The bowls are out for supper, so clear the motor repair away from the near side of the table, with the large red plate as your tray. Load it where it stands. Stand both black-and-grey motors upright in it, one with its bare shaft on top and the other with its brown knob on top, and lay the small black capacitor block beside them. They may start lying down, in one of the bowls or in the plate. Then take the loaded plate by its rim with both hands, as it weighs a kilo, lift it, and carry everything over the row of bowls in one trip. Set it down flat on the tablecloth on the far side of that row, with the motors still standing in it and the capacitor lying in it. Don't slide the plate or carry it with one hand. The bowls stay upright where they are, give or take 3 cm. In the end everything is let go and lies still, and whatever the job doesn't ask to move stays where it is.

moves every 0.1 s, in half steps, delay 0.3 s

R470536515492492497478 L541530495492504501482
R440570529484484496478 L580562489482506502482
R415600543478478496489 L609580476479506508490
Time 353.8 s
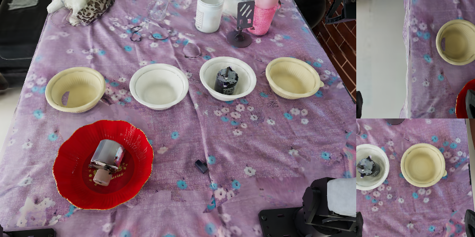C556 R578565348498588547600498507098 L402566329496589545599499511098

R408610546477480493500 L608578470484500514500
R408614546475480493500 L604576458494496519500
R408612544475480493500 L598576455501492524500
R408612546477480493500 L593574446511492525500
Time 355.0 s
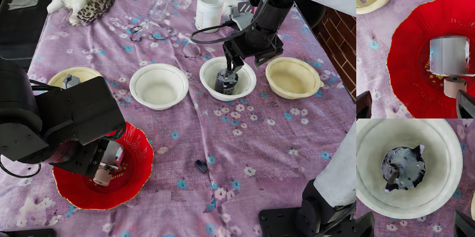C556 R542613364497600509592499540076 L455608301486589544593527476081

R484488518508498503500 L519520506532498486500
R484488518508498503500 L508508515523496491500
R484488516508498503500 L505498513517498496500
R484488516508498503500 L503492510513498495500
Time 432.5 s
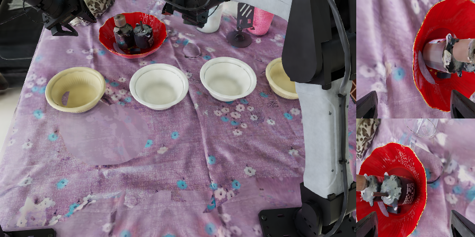C556 R498609412451572549586549514069 L436614404544582538583448517069

R504536496492502497500
R504534496492502497500
R504532496492502497500
R504532496492502497500
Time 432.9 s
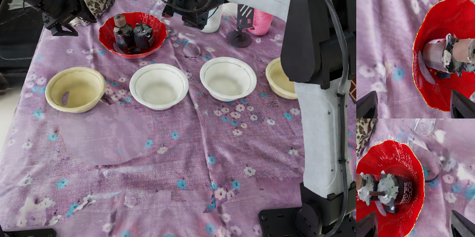C556 R498610411452573548586548514069 L436614404544582538583448517069

R504530496494502497500
R504532496492502497500
R504532496492502497500
R504530498494502497500
R504528498494502497500
R504530498494502497500
R504530498494502497500
R504530498494502497500
R504530498494502497500
R504530498494502497500
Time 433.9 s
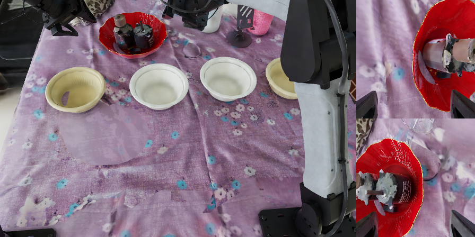C556 R498611411452573548587548514069 L436614404544582538583448517069

done
